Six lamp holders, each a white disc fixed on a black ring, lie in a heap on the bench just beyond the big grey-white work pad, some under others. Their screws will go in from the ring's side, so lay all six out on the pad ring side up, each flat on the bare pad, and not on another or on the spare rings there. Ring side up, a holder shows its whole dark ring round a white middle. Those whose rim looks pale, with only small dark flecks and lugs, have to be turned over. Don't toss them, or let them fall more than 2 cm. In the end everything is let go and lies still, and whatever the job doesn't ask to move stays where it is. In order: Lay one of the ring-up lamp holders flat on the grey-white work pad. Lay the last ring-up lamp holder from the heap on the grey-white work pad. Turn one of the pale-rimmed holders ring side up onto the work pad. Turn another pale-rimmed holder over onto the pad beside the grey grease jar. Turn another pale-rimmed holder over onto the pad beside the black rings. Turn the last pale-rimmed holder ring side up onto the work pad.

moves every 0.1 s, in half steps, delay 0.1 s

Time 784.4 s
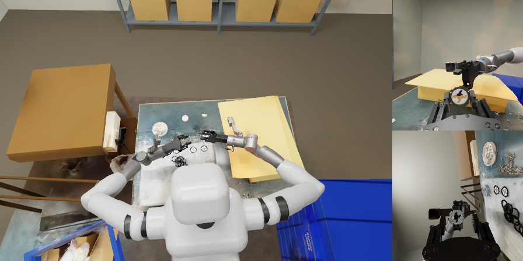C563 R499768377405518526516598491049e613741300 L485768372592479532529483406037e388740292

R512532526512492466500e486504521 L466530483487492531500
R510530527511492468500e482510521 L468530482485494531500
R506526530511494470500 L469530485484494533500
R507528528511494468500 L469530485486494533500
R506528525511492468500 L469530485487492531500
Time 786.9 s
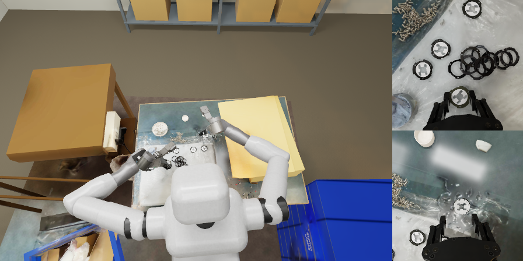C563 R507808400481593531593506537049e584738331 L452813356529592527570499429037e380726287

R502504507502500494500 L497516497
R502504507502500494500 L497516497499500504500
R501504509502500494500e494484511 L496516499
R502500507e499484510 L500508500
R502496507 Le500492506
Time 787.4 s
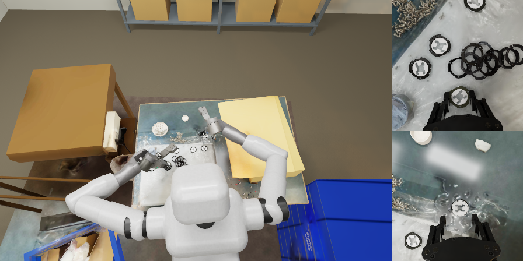C563 R507809400486594532592501538049e582737333 L452817355526593526570500429037e381727288

R501496504 Le500492506
R501498503 L496502499
R501498504 L496502499
R501498504 L496502499
R501498503 L496502499
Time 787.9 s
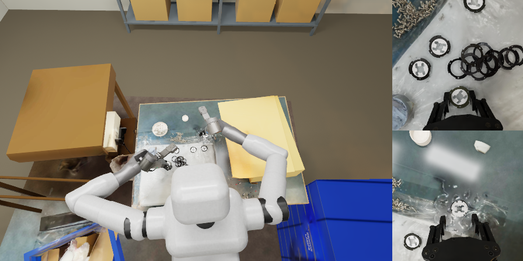C563 R508809401486594532592500538049e581736333 L452817355526593526570500429037e381726289

L496502499
L496502499
R500510506 L496502499497498501514
R500522511502498501500 L496502499497498501512
R499540508 L499498497497500501508
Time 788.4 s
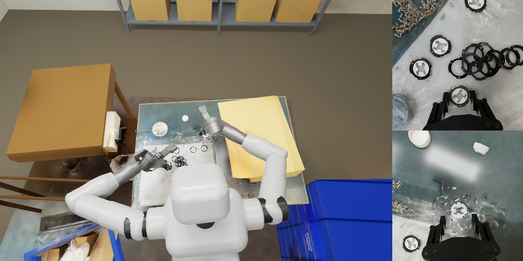C563 R507810402486593533592500539049e581736333 L452817356526593526571501429043e381726289

R501552504 L502496494
R500540500 L503496499
R499522496 L501480503
R499514497 L501468503
R499514496 L500466506
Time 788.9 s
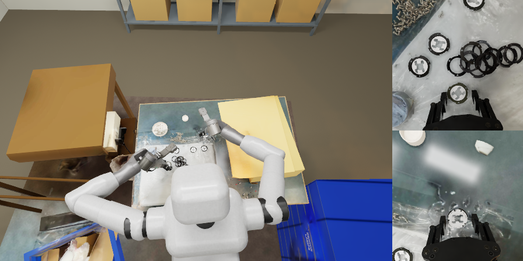C563 R507817404486593534592500539049e579738333 L452814354525594524571499429047e380725289

R499510496 L500478506
R499508496 L501480504e495482502
R499508497 L501480504e495480502
R499508496 L500480506
R498508495 L501482504
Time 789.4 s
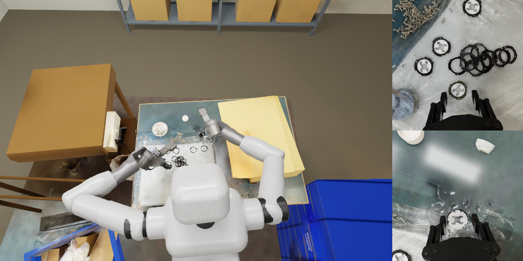C563 R508819404486593534592500539049e578738333 L452810355525594525571500429047e379722289

R498508495 L499482502
R499506496e501494504 L499482504
R499506496500500500480e501492504 L501488504
R503504499500500500480 L501492504
R501502498498500499487 L501496504
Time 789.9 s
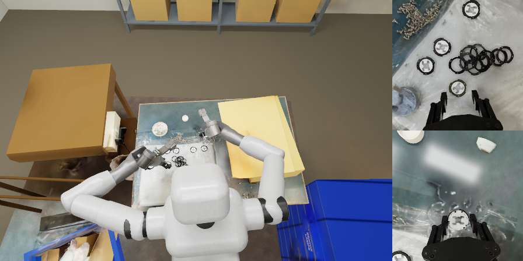C563 R507819404485593534592500539037e578738333 L452807354525594525571500429047e379721288

R501502498498500499493 L501496504
R501502498500500500493 L501496504
R501502498500500500493 L501496504
L501498503
hold
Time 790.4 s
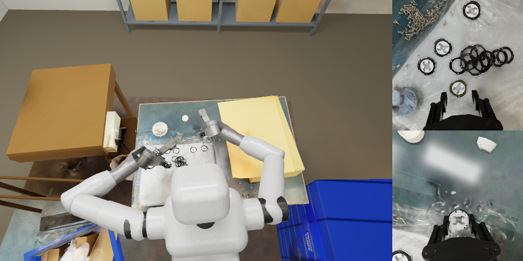C563 R507819403486593534592500539037e579737333 L452807355525593525571500429047e379721288

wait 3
R501480498 L505492504505502493500
R501458498 L510484508509504486500
R492438497498500516490 L512476508514508479500
R486430491495502532490 L517470511516510474500
R492436487492504535490 L517468511516510472500
R489444483491502537490 L519468511517510470500
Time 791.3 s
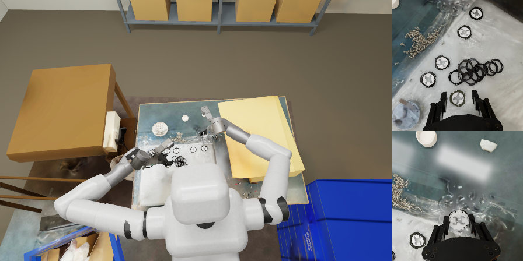C563 R506809400473592529591515538037e586735332 L456800358543584533565496424047e376718282

R488448481491502537490 L517470511517510470500
R490450480491504537490 L516470510517510470500
R488452479491504537490 L517470511517510470508
R490454480491502537490 L517472511517510470508
R490454480491502537490 L517472511517510470505
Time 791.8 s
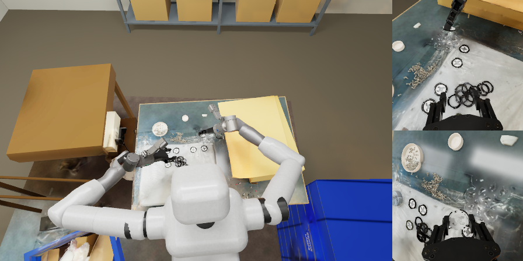C563 R501795393440578520579552533037e598734324 L463789363571557541554492416054e375716276

R492454480492504535490 L517472511517510470500
R492456480492504535490 L519470511517512470500
R490456480489502536490 L519472511517512470500
R490458480489502536490 L521472514518510468500
R492458480492504535490 L523472513518510468500
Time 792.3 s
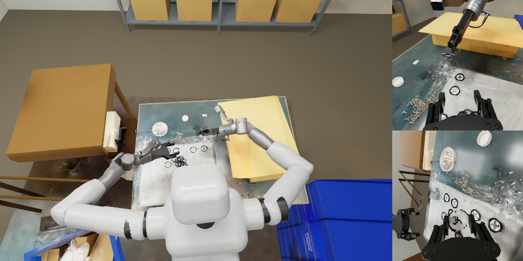C563 R498783386417555514556579525036e605736317 L469779366588526540543494410054e376721279

R493460478492504535490 L523470513517510470500
R491458478489502536490 L525470513517512470500
R490458480489502536490 L527470514520512469500
R492460480489504536490e504526472 L528470516520510469500
R493460478490504535490e500528470 L531472515517510470500
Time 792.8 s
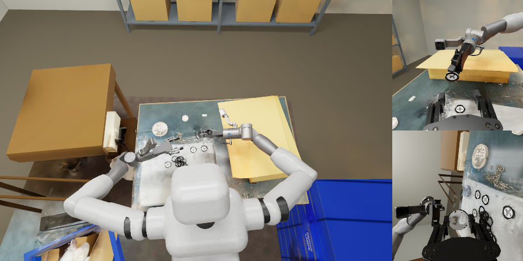C563 R495773381405528512530594517036e608739312 L475770370594496533533499405054e381729287

R487458476489502536490 L534472517517512470500
R489466483492502527490 L534482512513508477500e541552527
R494482492496502516490 L531492509509504486500e531540515
R498484495498502512490 L524496504506502489500
R497486497499502510490 L520496505505502493500
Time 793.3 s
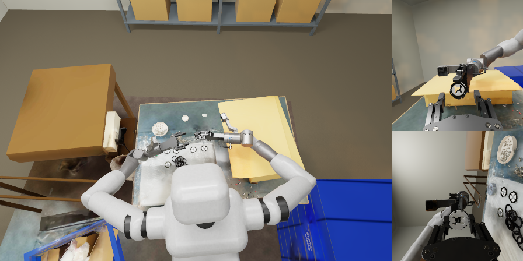C563 R493766376401506512507599509036e607743307 L483764373593473524526505404054e390740295

R497488497499500508490 L516498504502502494500
R497488497500500506490 L512496502502502494500
R496490499500500506490 L513496500504502495500
R496488499499502508490 L514498503504502495500
R496488499500502506490 L514498503502502494500
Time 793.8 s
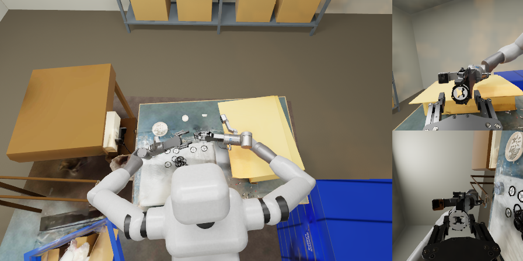C563 R493764375401499513500600507036e607745306 L487762374592467521525506403054e394744297

R498492499 L506500500
R499492502
R499494502
R499494502
R501496504
R501496504
R499496502
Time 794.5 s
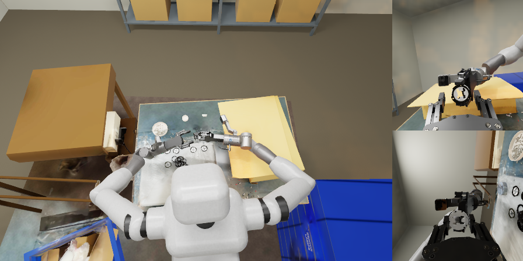C563 R492763374401497513498600507037e607745305 L488762374592465520524507403054e395745298

hold
hold
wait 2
L508500501
L515502501
L520502499
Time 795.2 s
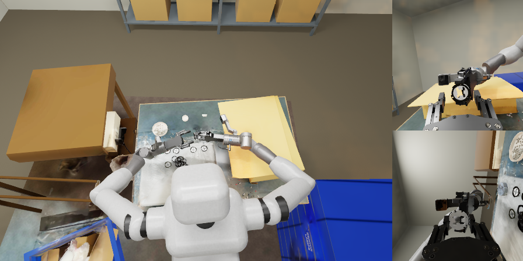C563 R492763375401497513498600507037e607745305 L489762374592466521524507403054e395745298

L515502499
L515500501
L516498504
L512498502
L508500501
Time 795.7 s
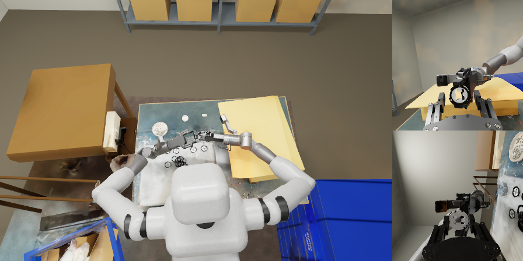C563 R492763375401497513498600507037e607745305 L492763375591465521524506403054e397746299

L508500501
L506500500502500501475
L504500501502500501475
L502500501500500500484
L502500501500502500493
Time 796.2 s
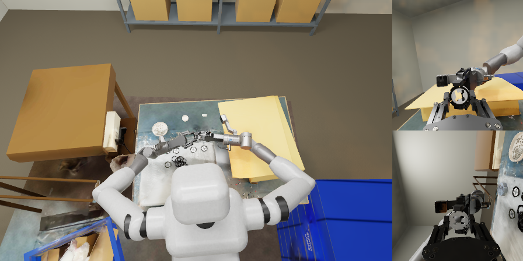C563 R492763375401497513498600507037e607745305 L493763375592465521524507403037e397746300

L502500501500502500493
L502500501500500500493
hold
hold
hold
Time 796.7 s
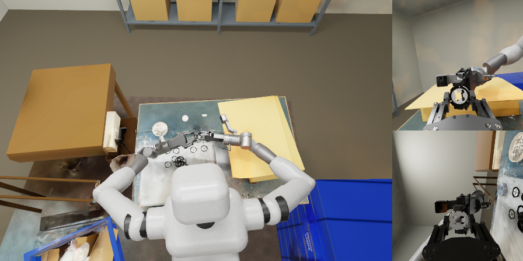C563 R492763375401497513498600507037e607745305 L493763375592465520524507403037e397746300

hold
R501500498500498500514
R501500498500498500514
R504500501500500500510
R509502505
R523502508 L482502496499500504490
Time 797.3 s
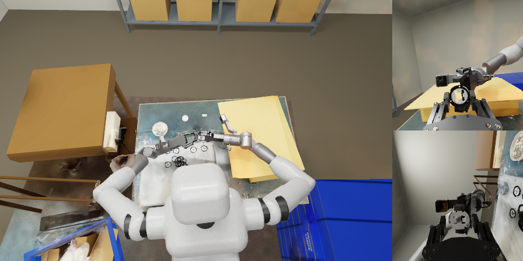C563 R493762374401497512498600507049e608745305 L493763375592465520524507403037e396745299

R535504510 L464504489498498506490
R551502518 L468518489490494516490
R561502520 L483532488484490526504
R556502520 L492534487483490530490
R545502516 L496532488480490531493
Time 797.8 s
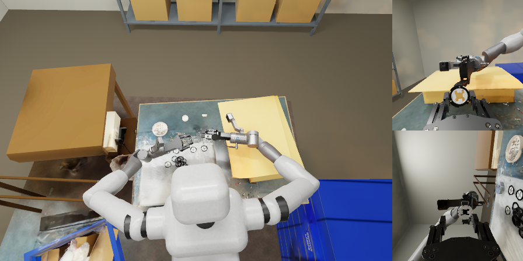C563 R502763377401497512498600507049e610742304 L488768373594481528529502404037e390740295

R543500511 L498532487480490531493
R547500511 L498530487482490532493
R562502511 L500530489483490530490
R573502511 L501526490484492528490
R554502509 L503516492489496517490
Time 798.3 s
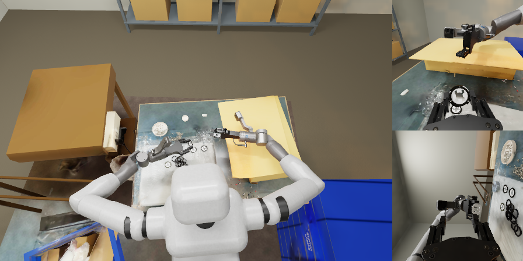C563 R515762378401497512497600507049e613739303 L487778370592515537539495408037e382731289

R542502507 L502516494489494519490
R543502505 L498532493483490530504
R531504507 L501530490482490532500
R513502505 L503530491483490530490e501498503
R504500501e506484506 L504530489483490530490e505506510
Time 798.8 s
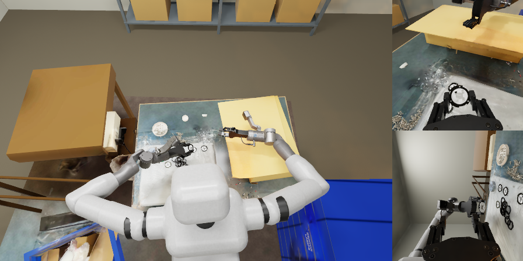C563 R524763380401497513498600507049e615736301 L487787368581542540548491413037e381727289

R504500501e506482508 L506530489483490530490
R504502501 L507528492483492530490
L506524494485492529504
L506524496486492527500
L506524494485492524490
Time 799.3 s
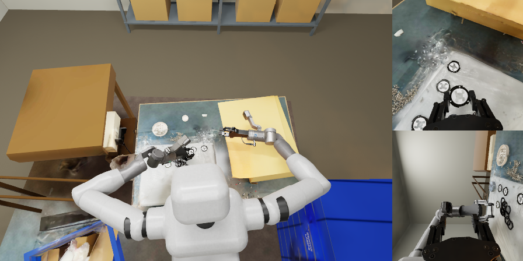C563 R524763380401497513498600507049e616734302 L487797365561570537558492419037e385729295

L505522498487492523490
L504522499488492521490
Re504486508 L504522499489494519504
Re504484508 L503522499491494520500
L503522499491494518490
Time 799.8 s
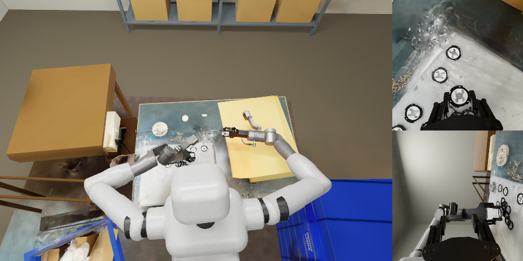C563 R524763380401497513498600507049e616733303 L487805363540586531566496425037e393734305

L504522499490496516490
L503522499491496514490
L502520501493494513490
L501522498494496511504e522486529
L501526498495496509500e517478529
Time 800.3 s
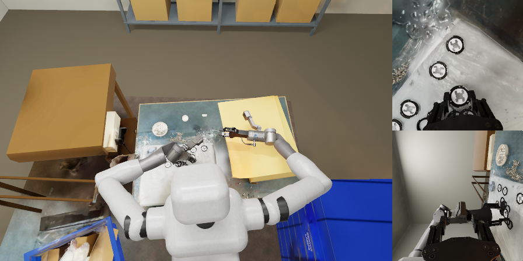C563 R524763380401497513498600507049e616733303 L488811361528593524570497428037e400737311

L495524507500498506490
L499522504
Re502488507 L497518501
Re504486508 L499516497e503488510
L500512500e502482511
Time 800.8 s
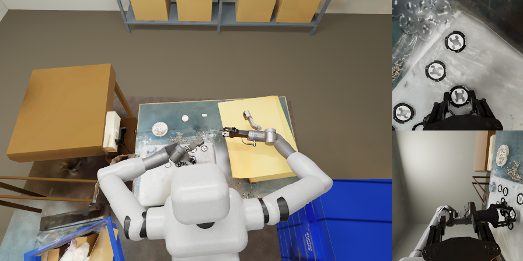C563 R524763380401497513498600507049e617732304 L488816362526594524570499429037e402735314

L499504504
L499500504499500502514
L499500502500500500511
L499496504502500501508
L497492501e499482508
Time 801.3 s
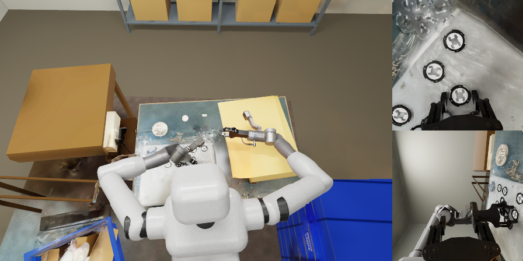C563 R524763380401497513498600507049e617731304 L488817362525594524570499429047e402733316

L499478502e497476509
L498464506
L499458504
L500460506
L500466506
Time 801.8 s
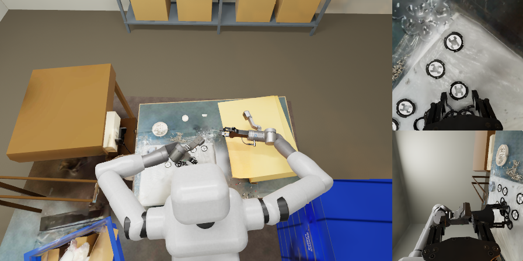C563 R524763380401497513498600507049e617731304 L488811362525594524570499429047e401729317

Re502490505 L498472506e495472507
Re502488507 L499478504e497470509
L498482506
L499484504
L497484503
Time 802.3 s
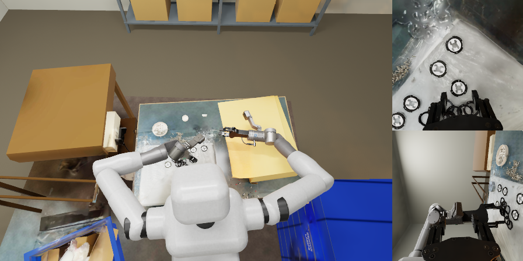C563 R524763380401497513498600507049e617729305 L488805362525594524570499429047e401724318

L499482504
L499482504e498476506
L499488504e498478506
L498494506
hold
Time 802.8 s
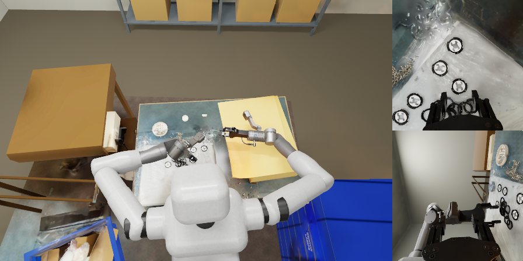C563 R524763380401497513498600507049e617729305 L488802362525594524570500429047e400721319

hold
hold
hold
hold
hold
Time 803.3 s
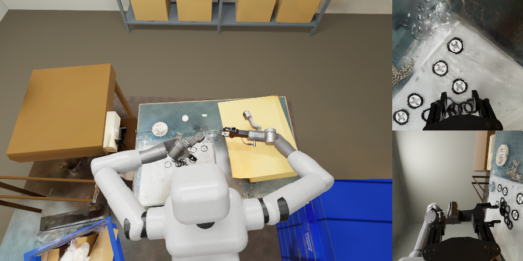C563 R524763380401497513498600507049e617729305 L488802362525594524570500429047e400721319

hold
hold
hold
hold
hold
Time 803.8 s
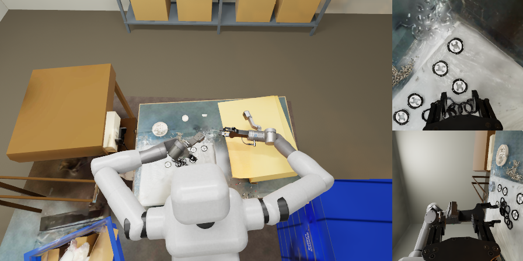C563 R524763380401497513498600507049e617729305 L488802362525594524570500429047e400721319

hold
hold
hold
hold
hold
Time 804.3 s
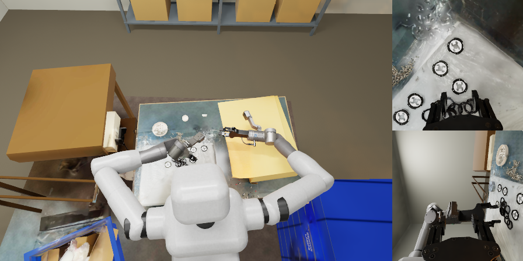C563 R524763380401497513498600507049e617729305 L488802362525594524570500429047e400721319

done
